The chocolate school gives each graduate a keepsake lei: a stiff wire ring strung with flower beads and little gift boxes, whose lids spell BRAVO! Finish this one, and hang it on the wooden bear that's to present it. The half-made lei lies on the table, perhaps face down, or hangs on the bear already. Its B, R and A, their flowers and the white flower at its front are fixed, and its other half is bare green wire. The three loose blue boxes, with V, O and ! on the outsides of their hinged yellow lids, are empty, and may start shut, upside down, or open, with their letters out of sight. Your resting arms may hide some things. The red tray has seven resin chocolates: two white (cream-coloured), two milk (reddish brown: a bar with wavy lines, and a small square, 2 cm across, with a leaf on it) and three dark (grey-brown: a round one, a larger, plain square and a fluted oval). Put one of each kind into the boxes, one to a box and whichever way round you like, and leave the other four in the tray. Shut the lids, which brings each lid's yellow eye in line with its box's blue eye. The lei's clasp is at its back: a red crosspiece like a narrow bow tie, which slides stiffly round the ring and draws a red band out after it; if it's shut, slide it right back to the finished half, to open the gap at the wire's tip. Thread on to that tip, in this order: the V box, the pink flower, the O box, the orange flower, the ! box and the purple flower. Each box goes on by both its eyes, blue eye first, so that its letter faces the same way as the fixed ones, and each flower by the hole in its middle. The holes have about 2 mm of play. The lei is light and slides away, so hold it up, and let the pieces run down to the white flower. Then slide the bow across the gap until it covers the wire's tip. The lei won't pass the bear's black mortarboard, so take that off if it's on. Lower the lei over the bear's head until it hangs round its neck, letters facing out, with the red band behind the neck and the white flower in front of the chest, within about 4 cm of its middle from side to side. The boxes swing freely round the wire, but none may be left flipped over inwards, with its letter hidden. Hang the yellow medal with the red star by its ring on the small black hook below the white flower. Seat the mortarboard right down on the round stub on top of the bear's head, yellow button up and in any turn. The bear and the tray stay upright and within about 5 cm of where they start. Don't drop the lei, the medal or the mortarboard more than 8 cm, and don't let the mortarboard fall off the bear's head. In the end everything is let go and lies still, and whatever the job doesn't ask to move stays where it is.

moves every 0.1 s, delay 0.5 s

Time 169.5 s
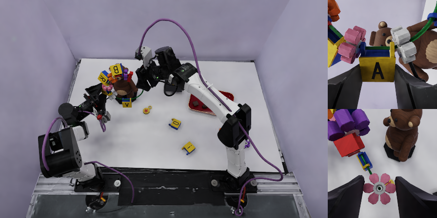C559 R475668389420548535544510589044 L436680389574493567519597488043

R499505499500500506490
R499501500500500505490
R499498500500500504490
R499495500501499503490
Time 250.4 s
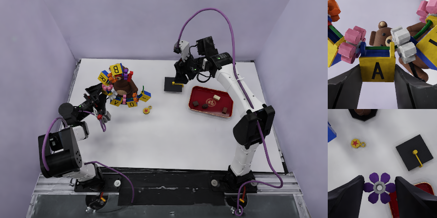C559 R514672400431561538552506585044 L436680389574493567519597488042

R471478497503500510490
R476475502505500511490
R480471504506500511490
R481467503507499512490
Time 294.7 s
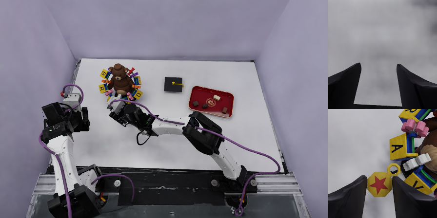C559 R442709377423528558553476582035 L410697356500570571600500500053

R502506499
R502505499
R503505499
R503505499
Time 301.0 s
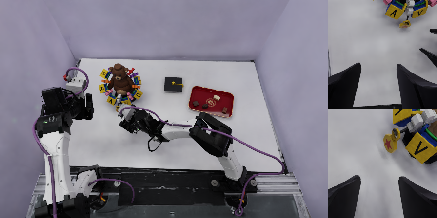C559 R458713371425534557552476582054 L425668361511562577599502484053

R584484519489514494500 L550514550500507500500
R585486514488514494500 L555507555505509499500
R588489506486515495500 L560500560508511498500
R589491501486515495500 L562501562508512498500
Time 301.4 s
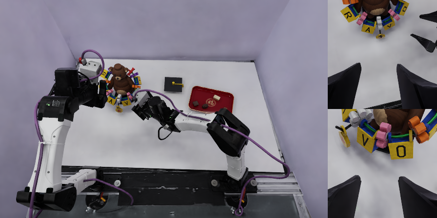C559 R476705386435536567563476574054 L441661367523565572595499470053

R589493491485516496500 L563503562507512498500
R589494484484516497500 L565504561507514498500
R588496474483517498500 L562510554506514497500
R587497468483517499500 L558515549506514498500
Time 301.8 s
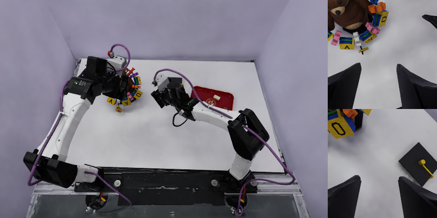C559 R502698397449544574574477564054 L459669380532570563591497458053

R581500460483517500500 L552529544505513498500
R574502455483516501500 L550539543505512499500
R570505447482517502500 L548550542505511499500
R568505440481518503500 L547555542505510499500
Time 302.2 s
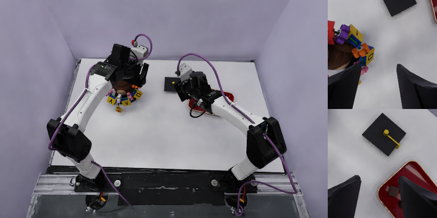C559 R530693399465554577583480551054 L478673400541568561585497447053

R565506431480520505500 L547555543505510498500
R560507424480521506500 L548553544506509498500
R549510419480520507500 L545546541507509498500
R540512417480520508500 L541542536506508498500
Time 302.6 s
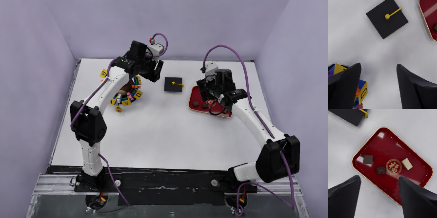C559 R556688392481562576592484536054 L493685413548566557578497437053

R525514429483515508500 L533530525505507498500
R514515442485512507500 L526520519505506498500
R502515462488506506500 L517507509504505499500
R496514477491502505500 L512498504504504499500
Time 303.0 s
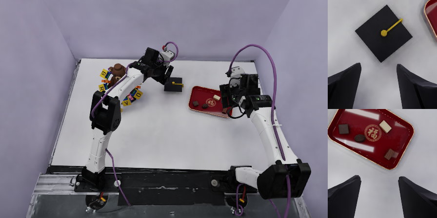C559 R579686375495571570598490517054 L506706426553566553573497431053

R494511486494501505500 L509495501503503499500
R495509490495501504500 L507496499502502500500
R496508491496501503500 L507496499
R497508492496501503500 L507497499
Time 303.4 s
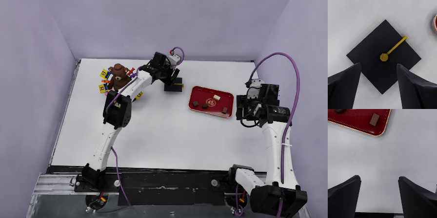C559 R589685358503578562600495501054 L514719435556564552569498428053

R497507494497501503500 L506500498
R498504495498501502500 L503504498
R499501498 L500505499
L498505500
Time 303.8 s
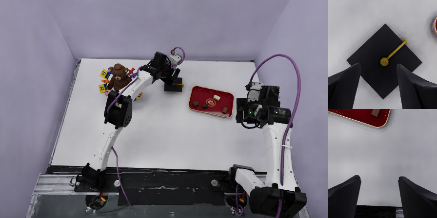C559 R589687355502581559600497501054 L515718436557563552568498427053

L497503501
L497501501
L498500500
L499500500
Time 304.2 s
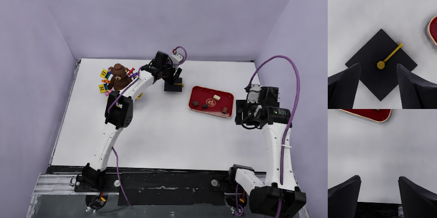C559 R588689353500583556600499500054 L517717435559562552567500425053

L499504499
L499508500
L499514500
L500519500
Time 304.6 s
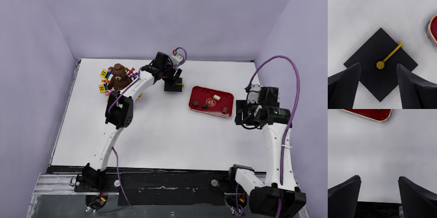C559 R588689353500583556600500500054 L517718435558563552567499425053

L499523499
L499519499
L499518499
L499517500
L499518499
L499519499
L499519499
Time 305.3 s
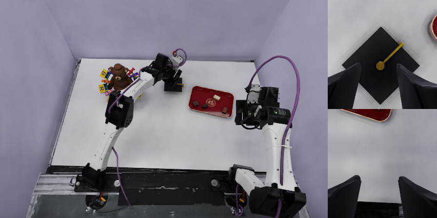C559 R588689353500583556600500500054 L517721435559562552567499425053

L498518499
L498516499
L498513498
L498511499499500500494
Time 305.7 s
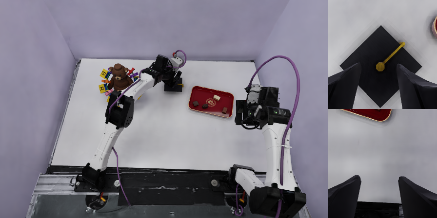C559 R588689353500583556600500500054 L517722435559562552566500425053

L498511498499500500494
L498512498499500500487
L499510497499500501487
L500504499500500500487
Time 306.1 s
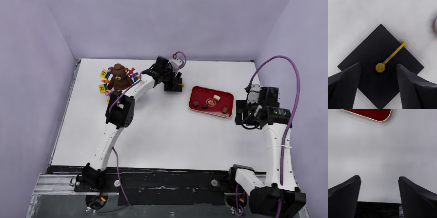C559 R588689353500583556600500500054 L517725436559562552566500425053

L500501499500500500487
L499501500499500500487
L499501499499500501487
L498501499499500501487
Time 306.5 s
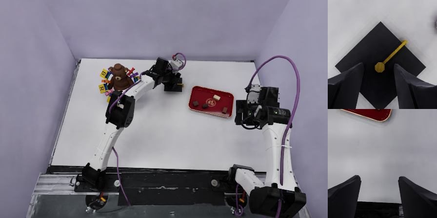C559 R588689353500583556600500500054 L517727435559562552566500425039

L499501498499500501488
L499501499499500501490
L499501499499500501492
L498501499499500501495
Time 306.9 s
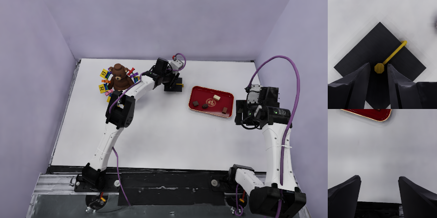C559 R588689353500583556600500500054 L518727435559562552566500425023

L498501499499500501495
L499501499499500501504
L499501499
L499501499
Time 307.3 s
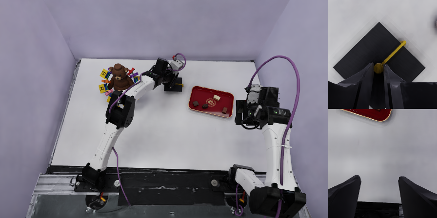C559 R588689353500583556600500500054 L518727435559562552566500425013

hold
hold
hold
L500497500500499500490
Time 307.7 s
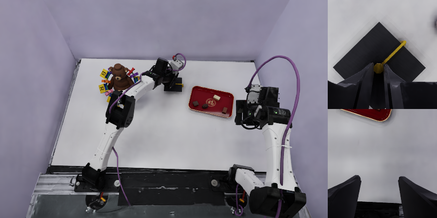C559 R588689353500583556600500500054 L518727435559562552566500425013

L500492500
L500481500
L499470500
L495455496
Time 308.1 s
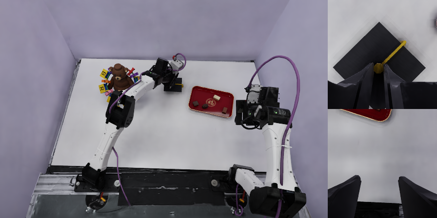C559 R588689353500582557600500500054 L517727435559562551566500425013

L491442492503499498490
L480428479504498497490
L470408470506497496490
L462391464509496495490
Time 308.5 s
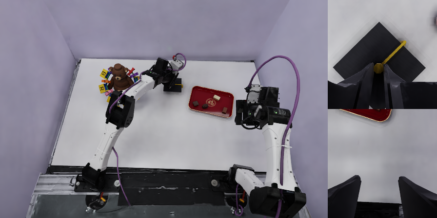C559 R588689353500582557600500500054 L517726434558564550566499425013

L458383466511495494490
L454393465510494494490
L451409461507494496490
L448425458504493498490
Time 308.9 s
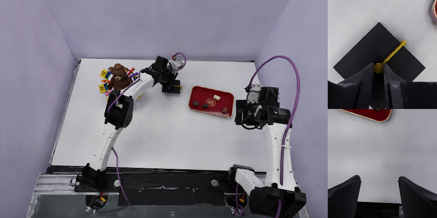C559 R588689353500582557600500500054 L513723428555570545566496425013

L447432456502493498490
L445438457502492499490
L443441459502491498490
L439443459502489499490
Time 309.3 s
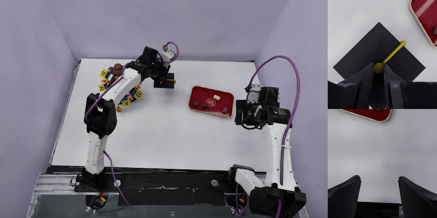C559 R588689353500582557600500500054 L502693417556565552568499427013

L436446457502488499490
L434447456501488499490
L434445455502488499490
L436446459503489499490
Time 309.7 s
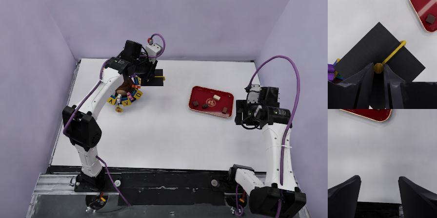C559 R588689353500582557600500500054 L486672403553564556574499432013

L440447462504490498490
L448471478503492498490
L456493495503494498490
L466520516502495498490
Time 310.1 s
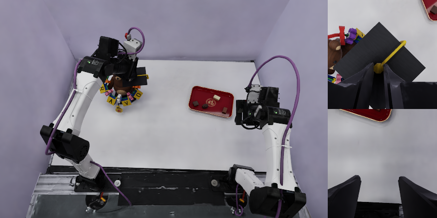C559 R588689353500582557600500500054 L469660393546565561581499441013

L473537532502496498490
L482530536506498498490
L488516537510499498490
L494498529512501498490
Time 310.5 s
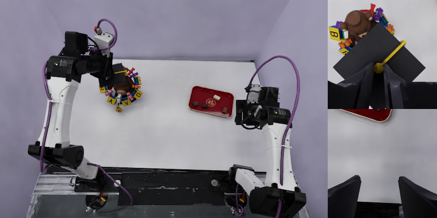C559 R588689353500582557600500500054 L446647386535564568589500454013

L498489520512502498490
L500486514511502498490
L501488510509502498490
L501489509508502498490
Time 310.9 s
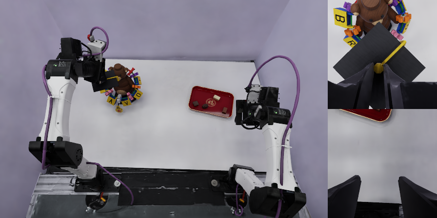C559 R588689353500582557600500500054 L439661390531570564591497460013

L501489508508501498490
L501490507507501498490
L500491504506501499490
L500490502505500499490
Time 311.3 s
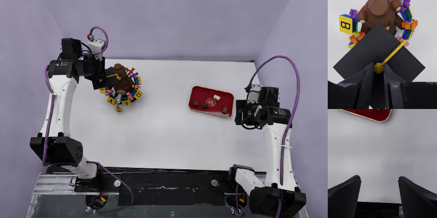C559 R588689353500582557600500500054 L438663394531568567591498460013

L500491500504500500490
L500494498
L500498498
hold
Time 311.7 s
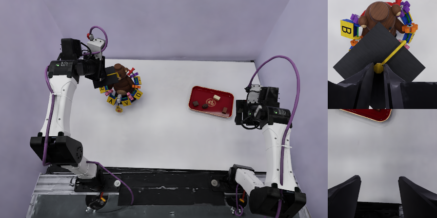C559 R588689353500582557600500500054 L438662396533565569591499458013

L500504500
L500504500
L500503500
L500503500
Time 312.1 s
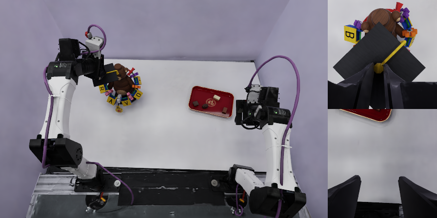C559 R588689353500582557600500500054 L438659397533561572591500458013

L500503500
L500503500
L500503500
L500503500
L502503505
L505503510
L510504522
L513500532
L517494539
L518491541503498499490
L516491539504497499490
L514491535504497499490
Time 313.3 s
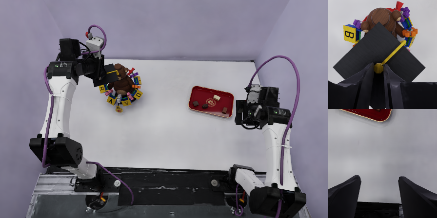C559 R588689353500582557600499500054 L438661398533563570591499458013

L510490525503497499490
L508490522504497499490
L507492518504497499490
L505493512503497499490
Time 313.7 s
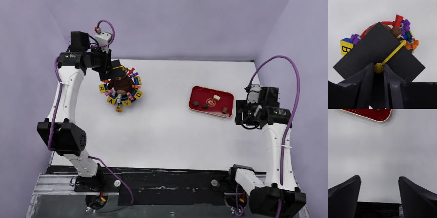C559 R588689353500582557600499500054 L443664409534564568590499456013

L504494510503498499490
L503494508504498499490
L502494507504498500490
L502494507504498500490
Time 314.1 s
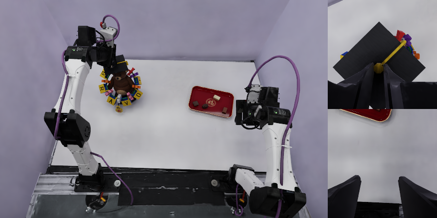C559 R588689353500582557600499500054 L447665416534564569590499457013

L502496505503498500490
L502498505
L502501504
L502503504
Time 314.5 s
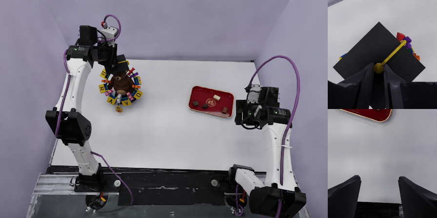C559 R588689353500582557600499500054 L447665417534564569590499457013

L502504503
L502507501
L501507499
L499502500
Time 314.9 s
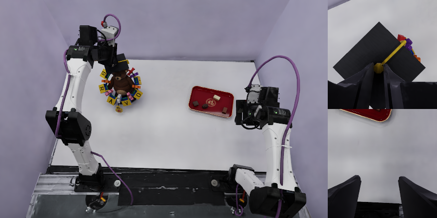C559 R588689353500582557600499500054 L447665418534563570590499457013

L499502499
L498503499
L499503499
L499503499
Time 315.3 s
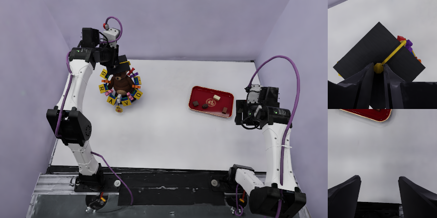C559 R588689353500582557600499500054 L448668419535563570590499456013

L499503499
L498503499
L498503499
L499503499
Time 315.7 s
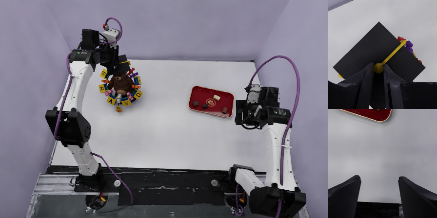C559 R588689353500582557600499500054 L448668419535561571590500456013

L499503499
L499503499
L499503499
L499503499
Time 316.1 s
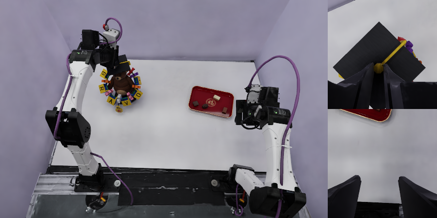C559 R588688353500582557600499500054 L448668419535561571590500456013

L499503499
L499503499
L499503499
L499503499499500500528
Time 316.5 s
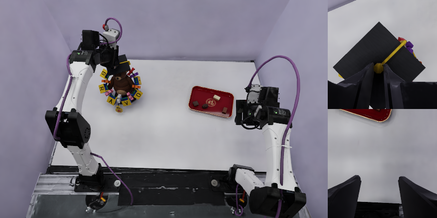C559 R588688353500582557600499500054 L448668419534561572591500458013

L499502499499500500528
L500503499498500500525
L503503497498502499500
L503503497498502499500
L503503497498502499500
L503503497498502499500
